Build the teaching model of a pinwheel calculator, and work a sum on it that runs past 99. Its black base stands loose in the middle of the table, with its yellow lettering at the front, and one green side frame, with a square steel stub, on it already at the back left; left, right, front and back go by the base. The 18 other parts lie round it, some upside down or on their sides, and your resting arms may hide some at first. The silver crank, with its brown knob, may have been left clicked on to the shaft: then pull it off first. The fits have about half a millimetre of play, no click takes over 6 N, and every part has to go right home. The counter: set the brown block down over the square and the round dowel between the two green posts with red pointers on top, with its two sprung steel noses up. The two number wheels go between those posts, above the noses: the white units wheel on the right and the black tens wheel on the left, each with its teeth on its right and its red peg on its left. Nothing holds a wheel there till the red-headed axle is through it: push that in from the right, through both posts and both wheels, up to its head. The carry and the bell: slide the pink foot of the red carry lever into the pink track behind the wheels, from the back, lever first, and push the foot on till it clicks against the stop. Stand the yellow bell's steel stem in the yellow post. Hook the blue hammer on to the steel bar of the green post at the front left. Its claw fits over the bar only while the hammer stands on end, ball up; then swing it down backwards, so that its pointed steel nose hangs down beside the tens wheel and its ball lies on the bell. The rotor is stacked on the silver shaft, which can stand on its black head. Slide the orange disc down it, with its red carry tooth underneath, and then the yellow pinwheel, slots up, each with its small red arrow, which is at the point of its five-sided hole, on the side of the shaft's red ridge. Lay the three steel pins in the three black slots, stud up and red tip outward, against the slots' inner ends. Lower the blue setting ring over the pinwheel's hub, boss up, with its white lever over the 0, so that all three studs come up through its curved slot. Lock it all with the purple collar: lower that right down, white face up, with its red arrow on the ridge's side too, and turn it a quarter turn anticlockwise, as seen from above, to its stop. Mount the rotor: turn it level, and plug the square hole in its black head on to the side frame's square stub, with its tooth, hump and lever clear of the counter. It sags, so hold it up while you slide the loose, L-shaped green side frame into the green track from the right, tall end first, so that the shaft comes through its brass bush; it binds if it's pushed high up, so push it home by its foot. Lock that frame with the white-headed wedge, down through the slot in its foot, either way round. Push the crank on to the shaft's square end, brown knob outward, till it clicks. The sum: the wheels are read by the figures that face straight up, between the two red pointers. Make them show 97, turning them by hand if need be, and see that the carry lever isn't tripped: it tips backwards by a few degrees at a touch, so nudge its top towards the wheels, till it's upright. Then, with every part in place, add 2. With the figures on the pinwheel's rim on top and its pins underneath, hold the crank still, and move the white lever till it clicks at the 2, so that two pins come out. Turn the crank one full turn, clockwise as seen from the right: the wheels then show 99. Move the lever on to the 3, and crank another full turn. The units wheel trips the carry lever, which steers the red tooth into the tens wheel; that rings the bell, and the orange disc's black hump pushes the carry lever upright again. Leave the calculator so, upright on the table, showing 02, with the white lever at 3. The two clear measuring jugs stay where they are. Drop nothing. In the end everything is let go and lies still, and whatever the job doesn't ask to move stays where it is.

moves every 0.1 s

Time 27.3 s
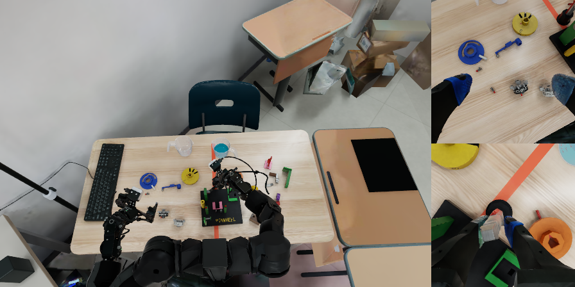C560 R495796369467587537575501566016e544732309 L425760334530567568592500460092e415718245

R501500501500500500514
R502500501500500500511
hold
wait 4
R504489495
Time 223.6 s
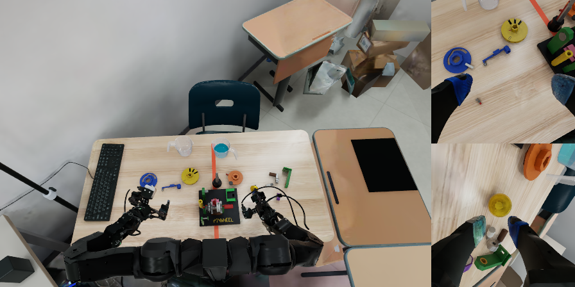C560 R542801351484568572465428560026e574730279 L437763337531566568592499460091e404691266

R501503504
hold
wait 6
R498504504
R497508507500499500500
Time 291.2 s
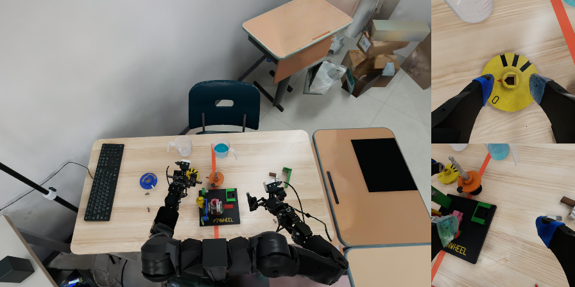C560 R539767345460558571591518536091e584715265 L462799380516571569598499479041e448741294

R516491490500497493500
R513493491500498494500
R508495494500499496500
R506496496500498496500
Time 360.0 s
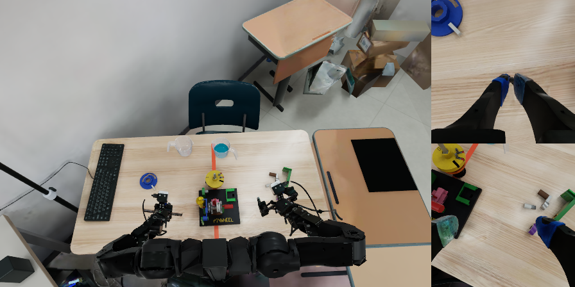C560 R548763340467567567590501543091e590688276 L442795338505576565600501492006e413724270

L537513496499490497496
L529513496499491498496
L522510497499493499496e522523494
L512507498499496499496e515515491
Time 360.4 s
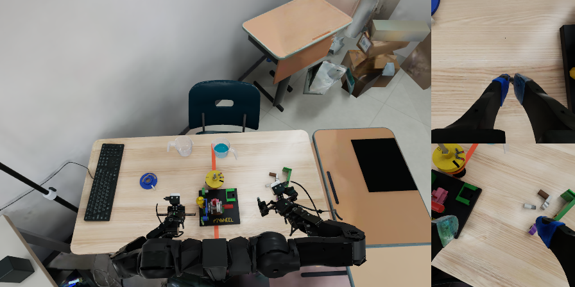C560 R548763340467567567590501543091e590688276 L453799338500576565600499502006e421733269

L505509498499496498496
L501511498500497500496
L503511498
L504509499500498500496
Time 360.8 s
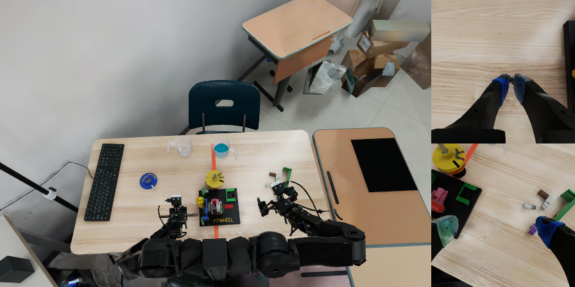C560 R548763340467567567590501543091e590688276 L454802337497576565600499506006e424736268

L503508499e513509493
L504508499500498499496e514510491
L502509497498497498496
L502508498
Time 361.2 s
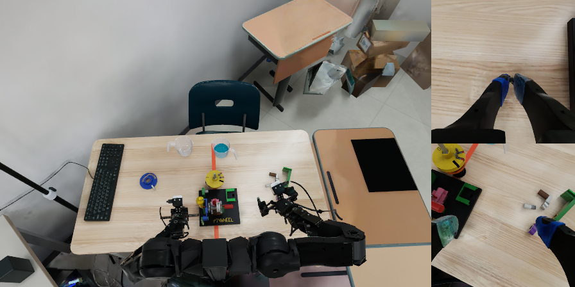C560 R548763340467567567590501543091e590688276 L454805337495576565600499508006e428739266

L502504500
L502502500e506503496
Le505503496
L501501498
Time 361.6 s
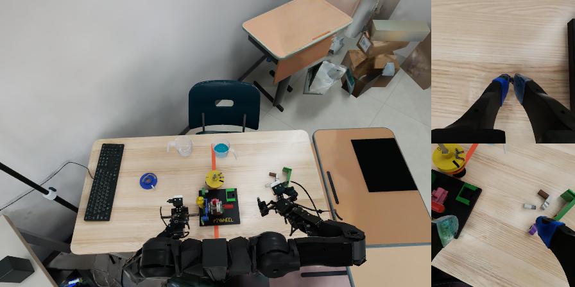C560 R548763340467567567590501543091e590688276 L454806338495576565600499508006e429740266

L501502497
L501501499
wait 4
L501502499
L501505499
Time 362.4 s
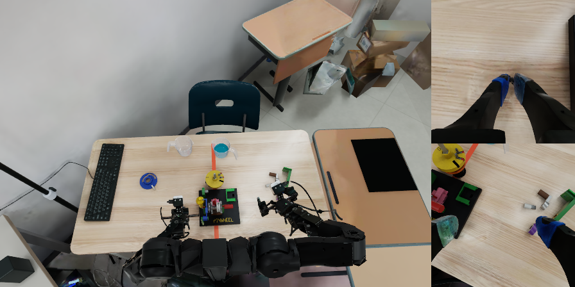C560 R548763340467567567590501543091e590688276 L455807337496577564600499509006e430740265

L501506499
L500506500
L500503501e508504496
Le507503496
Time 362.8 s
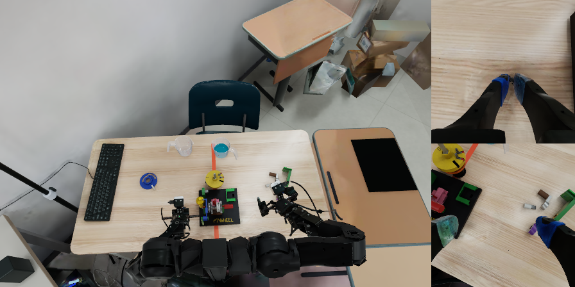C560 R548763340467567567590501543091e590688276 L455808337496576565600499508006e432741265

hold
hold
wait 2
L500500500500500501518
L500500500500500501518
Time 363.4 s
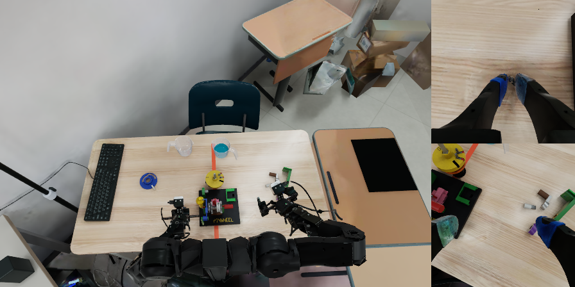C560 R548763340467567567590501543091e590688276 L455808337495576565600499508015e432742264

L501500500500500500513
hold
hold
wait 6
L500491491
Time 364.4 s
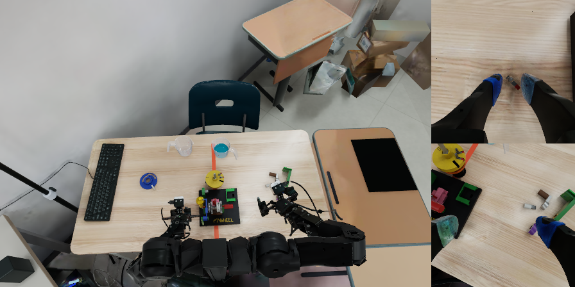C560 R548763340467567567590501543091e590688276 L455808336495576565600499509022e432741264

L501482483
L502482484500507500500
L501487489500513500500e487489487
L497492495500517500500e486488491
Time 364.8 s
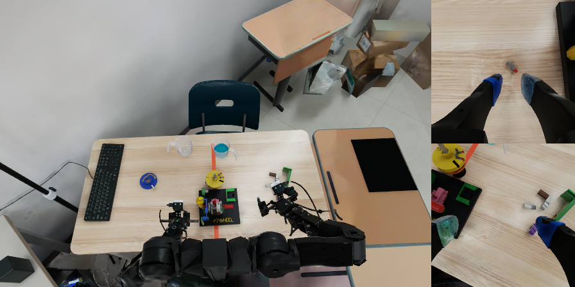C560 R548763340467567567590501543091e590688276 L456803331503577564600499497022e427737259

L495494497500518499500
L492495500501519501500
L492495501501520501500
L493496502501520500500
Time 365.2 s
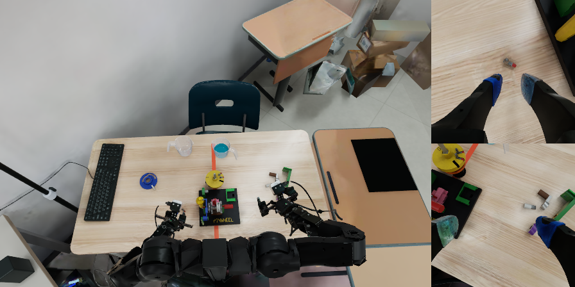C560 R548763340467567567590501543091e590688276 L455801330519577561596499472022e421732260

L492497503501519500500
L493498503501519500500
L494499503501519500500
L496502504501515501500
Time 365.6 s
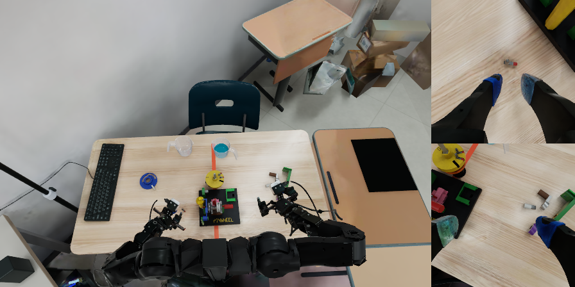C560 R548763340467567567590501543091e590688276 L453801331537576553583498445022e416728264

L498504506501510501500
L501504506501509500500
L501502504500505499500
L501500503
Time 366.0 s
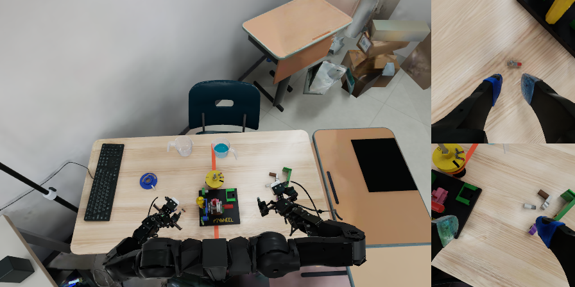C560 R548763340467567567590501543091e590688276 L452802333541576550577499437022e416729267

hold
hold
hold
hold
hold
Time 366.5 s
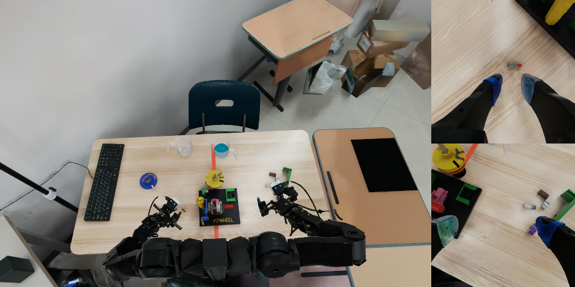C560 R548763340467567567590501543091e590688276 L452802333542576550577499436022e416729267

hold
L503504502501500500500
L505508505
L505506504
L503504505
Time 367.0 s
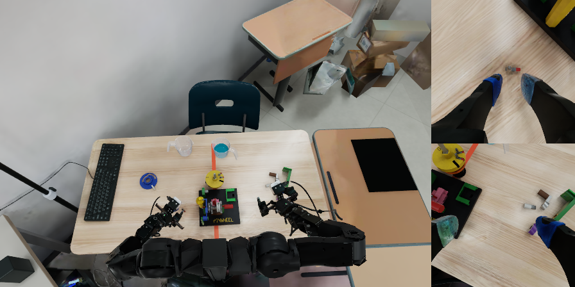C560 R548763340467567567590501543091e590688276 L454804334542576550577499437022e418731268

L503505505
L504506505
L503503503
L502503503
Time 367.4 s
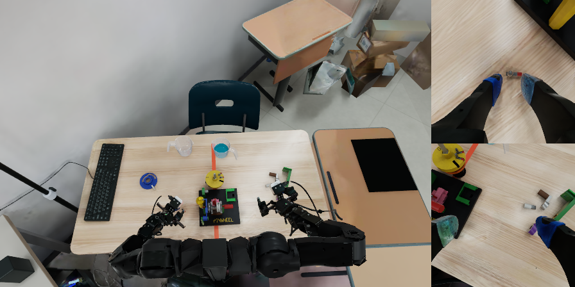C560 R548763340467567567590501543091e590688276 L455806335542576550577499437022e420733269

L502504504
L504505504
L503504504
L502502502
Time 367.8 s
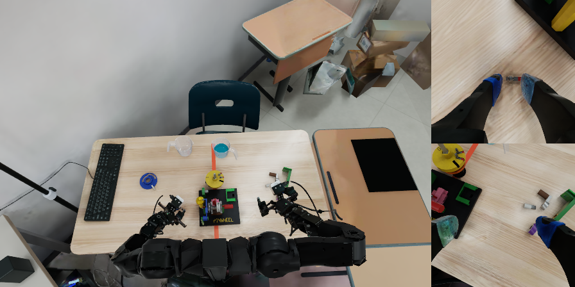C560 R548763340467567567590501543091e590688276 L456808337542576550577499437022e421734271

hold
L500500501501501500478
L500500500501501500478
L500500500501500500490
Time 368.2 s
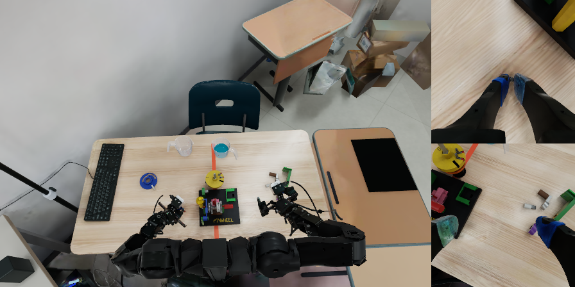C560 R548763340467567567590501543091e590688276 L456808337542575550577499436006e421734271

hold
hold
hold
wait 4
L500488500
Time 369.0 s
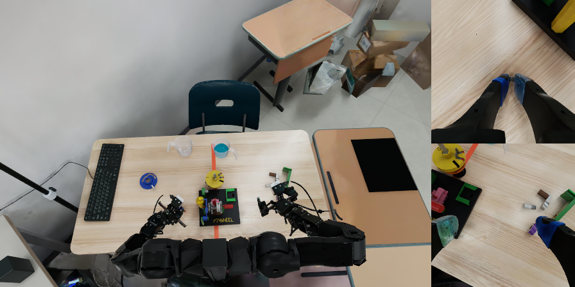C560 R548763340467567567590501543091e590688276 L457807337543575551577499436006e421733271

L501475501
L505459505505505499495
L511450509509509498495
L517449512510508499495
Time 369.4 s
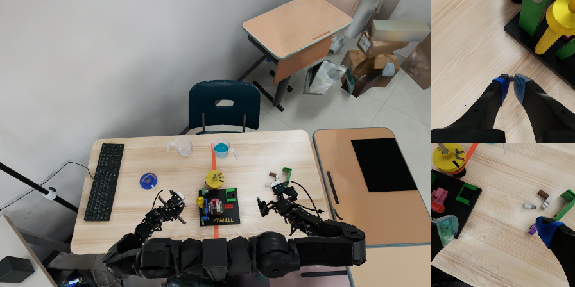C560 R548763340467567567590501543091e590688276 L459794339547571553573503432006e416729269

L521450513510507499495
L525452516510503498495
L527454520510500497495
L533459523509497495495
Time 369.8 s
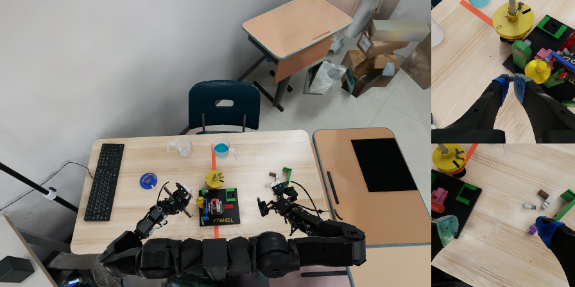C560 R548763340467567567590501543091e590688276 L470775345551562560570510429006e416728271

L537463525507494493495
L537474523502492493495e527526515
L534484521499491493495e530525517
L530489520498491493495
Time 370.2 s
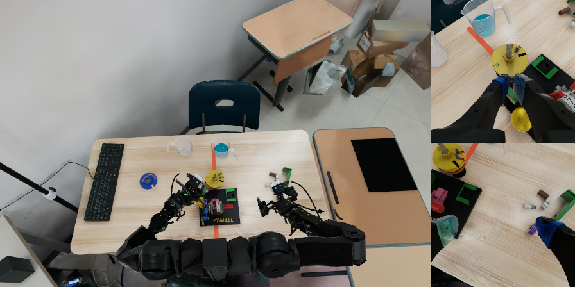C560 R548763340467567567590501543091e590688276 L484765354549556567579505438006e426737276

L529497520495491496495
L529506519491489497495
L523505514493492497495
L520512512492493500495
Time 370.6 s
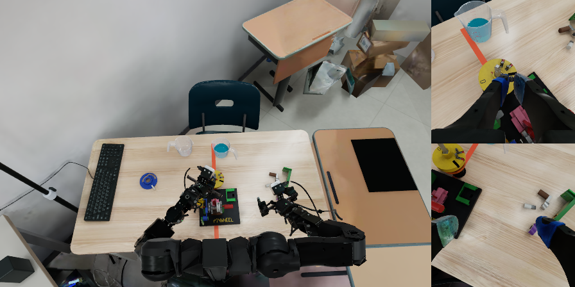C560 R548763340467567567590501543091e590688276 L494767360542560568586496449006e438742284

L518522514489491503495
L518516510491494501495
L513519508493495503495
L508525508494494506495
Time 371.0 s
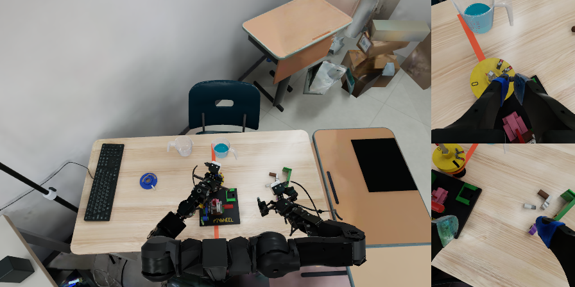C560 R548763340467567567590501543091e590688276 L500774365533569564591495459006e447743291

L510526505493495505495
L509520504494497504495
L504517503496498503495
L501514502498498502495
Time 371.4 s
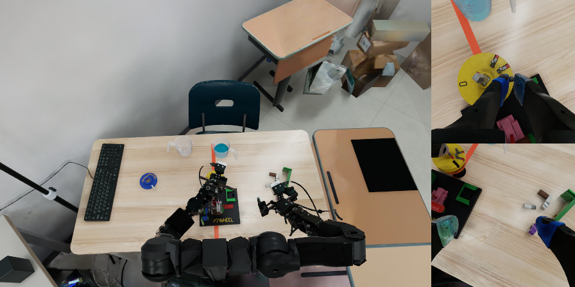C560 R548763340467567567590501543091e590688276 L503782366528575561593496462006e453742294

L500512501
L500510500
L500509500499500502495e499497505
L500509500e498496507
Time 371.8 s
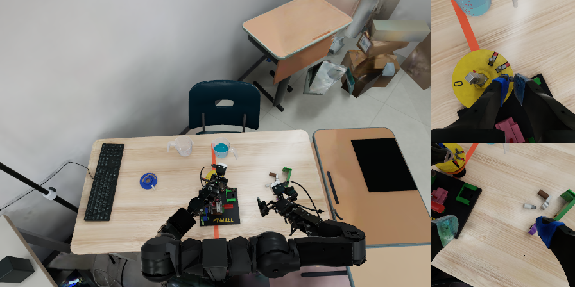C560 R548763340467567567590501543091e590688276 L504786366526576560593497463006e455742294

L500508501
L498508501
L498506500
L500503500
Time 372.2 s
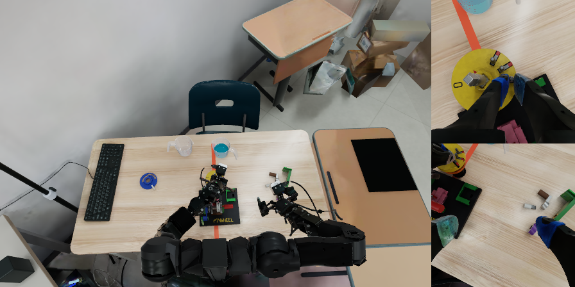C560 R548763340467567567590501543091e590688276 L503788367524576561593499464006e455742295

hold
hold
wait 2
L500501500499498500495
L499503500
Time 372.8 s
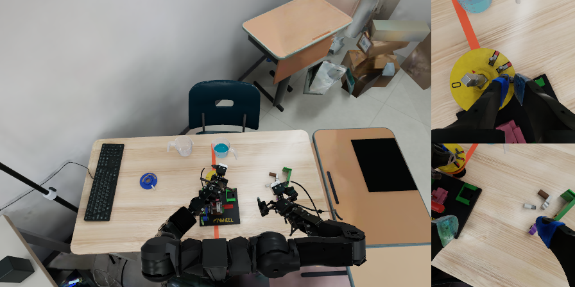C560 R548763340467567567590501543091e590688276 L503789367524576560593498464006e455742295

L500503500
L499504500
L500503500
L499503499
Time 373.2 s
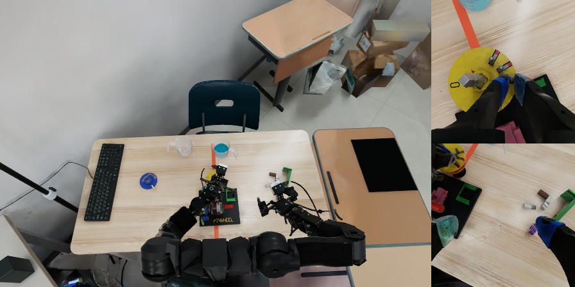C560 R548763340467567567590501543091e590688276 L503790367524576560594498465006e456742295

L498503499e495498503
L497502499e493497504
L494501500
L493500501
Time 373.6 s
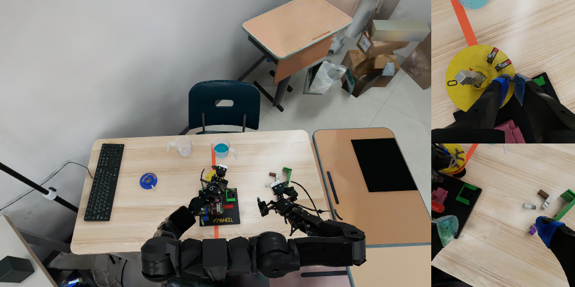C560 R548763340467567567590501543091e590688276 L503790366524577560594498465006e454741296

L495500500
L497500499
L498500499
L497500499
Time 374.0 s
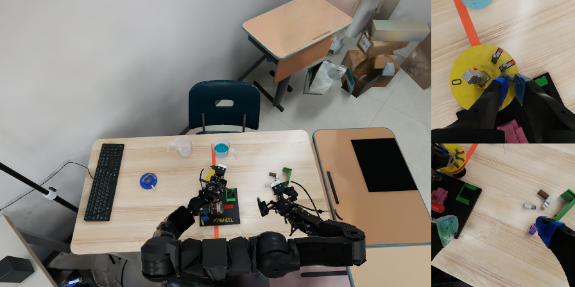C560 R548763340467567567590501543091e590688276 L502790366524576560594498465006e454741296

L498500500
L499501501
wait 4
L499502500500501501495
L500503499500503501495
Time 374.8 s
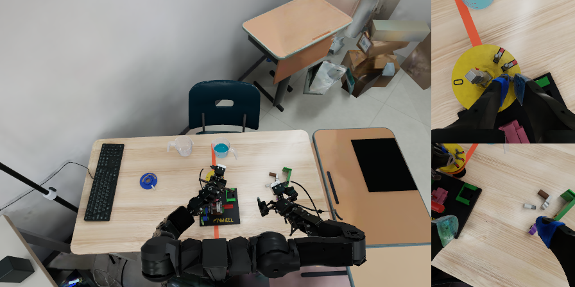C560 R548763340467567567590501543091e590688276 L502790366524576560593498464006e453741296

L499503499
hold
L498501501
L496501501
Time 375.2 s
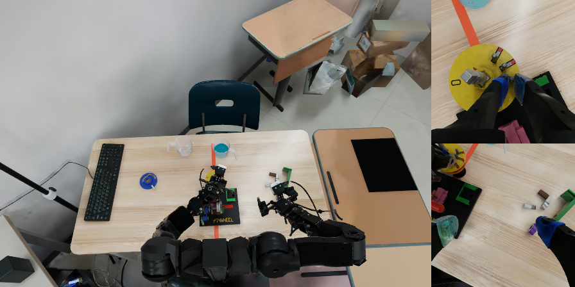C560 R548763340467567567590501543091e590688276 L502791366525576560593498463006e453741296

L496501501
L498500501
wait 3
L497500501
L497500501
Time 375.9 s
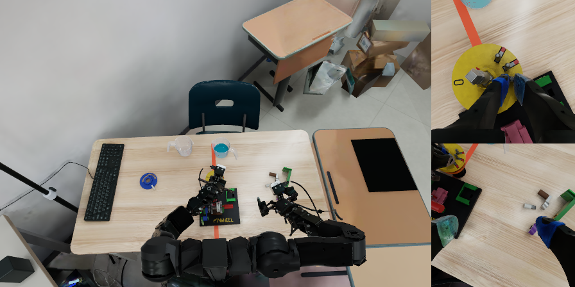C560 R548763340467567567590501543091e590688276 L501791367525576560593499463006e453741296

L498500501
hold
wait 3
L500499499500500500514
L502498498499500500506
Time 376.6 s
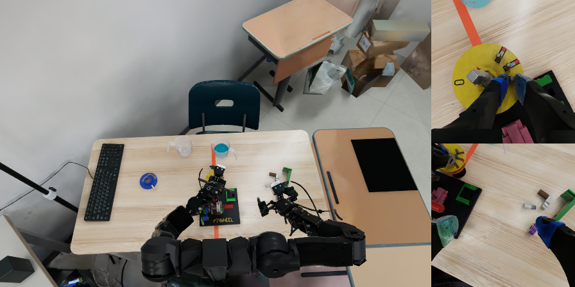C560 R548763340467567567590501543091e590688276 L501791367525576559593499462008e453741296

L503498499
L503498499
L503498500
L502499500
L502499500
L503498499
L502499500
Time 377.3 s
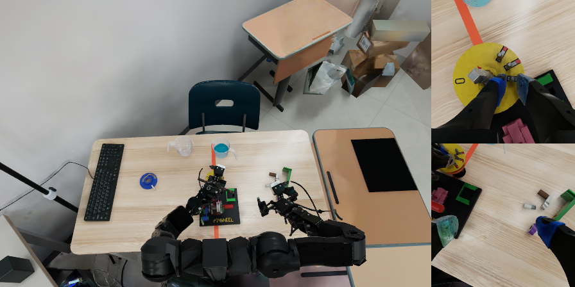C560 R548763340467567567590501543091e590688276 L501791366525577559593499462012e452741296

hold
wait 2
L500492490
L498484481
L490477478501495499500
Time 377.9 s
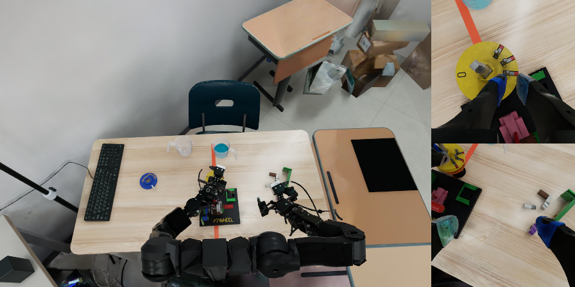C560 R548763340467567567590501543091e590688276 L501787364525576559593498463012e450741295

L481477479501490500500
L474479484502487500512
L471483487502486500512e491507477
L474489490500489500507e497508477
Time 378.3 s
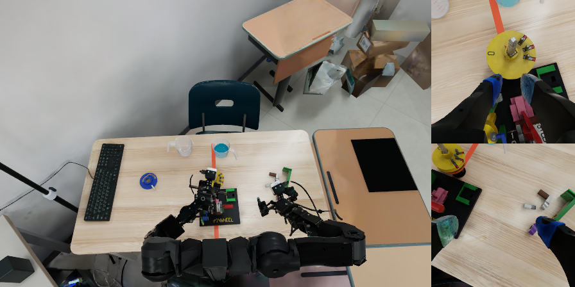C560 R548763340467567567590501543091e590688276 L491778358513575565598501479022e444743289

L472494491499488498500
L466496492501487500500
L464497493501487501500
L466500494500488500500e501506476
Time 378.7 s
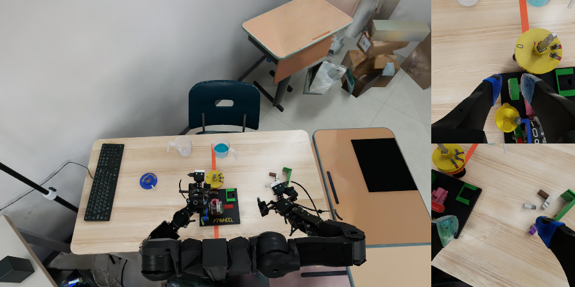C560 R548763340467567567590501543091e590688276 L477775355501574568600500498023e440744281

L463502496501488500500e506507473
L463507493499487499500
L463509494500487500500
L462508498501487501500e506503482
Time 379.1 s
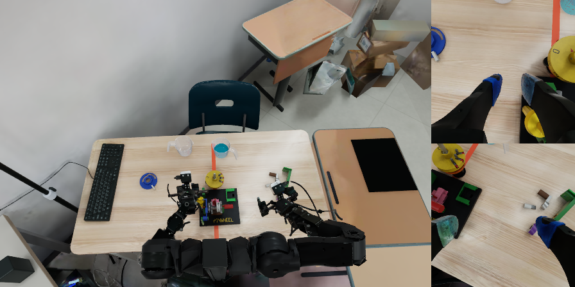C560 R548763340467567567590501543091e590688276 L465777354491573568599500513023e441745274

L461511498500487501500e511504482
L477509497500492499500
L476512497500492500500
L470514499500490500500
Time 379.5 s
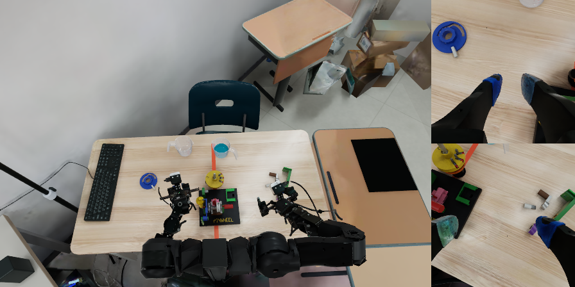C560 R548763340467567567590501543091e590688276 L452780355481571567596499528023e444746270

L463518499500488501500e517504493
L476512499500493501500e520505494
L480516497499492499500
L473519500500490500500
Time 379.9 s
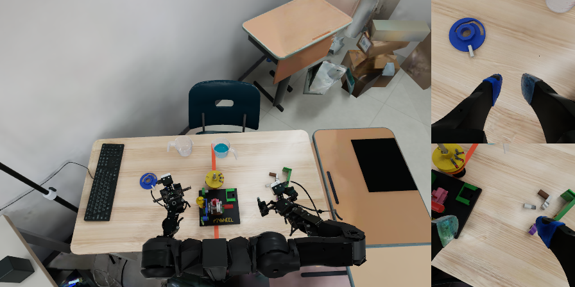C560 R548763340467567567590501543091e590688276 L441785355472571565592499540023e449748268

L466522500499488500500
L479514500499492500500
L480515502500492500500e511502507
L477520504501491500500e512501511
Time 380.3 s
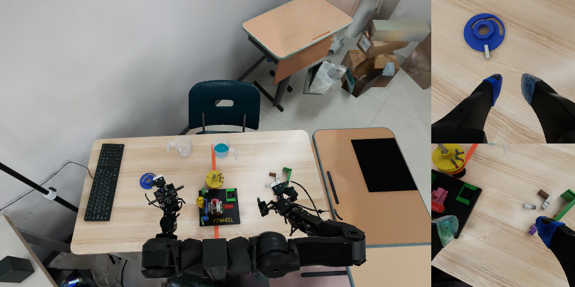C560 R548763340467567567590501543091e590688276 L432791356464570562586499551023e451748271

L475524501500489500500
L481518500500492500500
L488515502500494500500
L489513503500495500500
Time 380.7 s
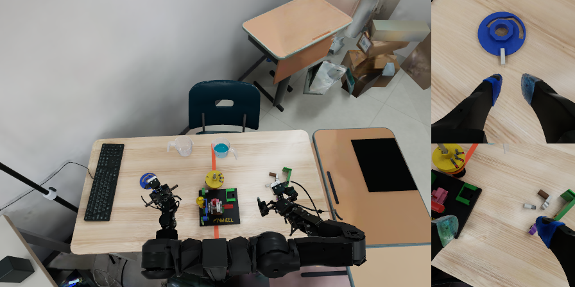C560 R548763340467567567590501543091e590688276 L424798357457569558580500560023e453748275

L491513502500496499500
L492510502
L494509501499498500500
L495508501499498500500
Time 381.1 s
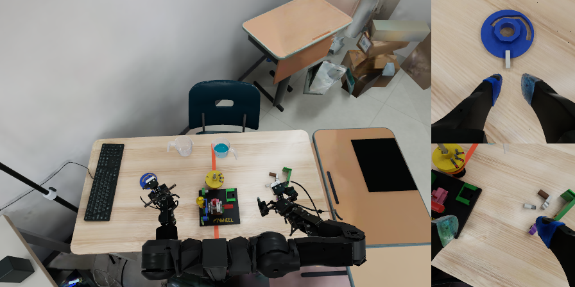C560 R548763340467567567590501543091e590688276 L421802358455569556578500563023e453747279

L495507501500497500500
L495507501
L496507501500498500500
L497505500
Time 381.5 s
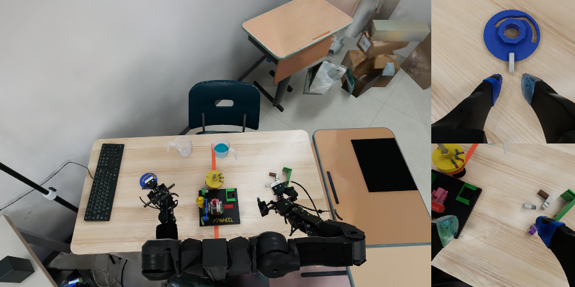C560 R548763340467567567590501543091e590688276 L419804359453569555576500565023e453747281

L499503500
hold
hold
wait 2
L499505502
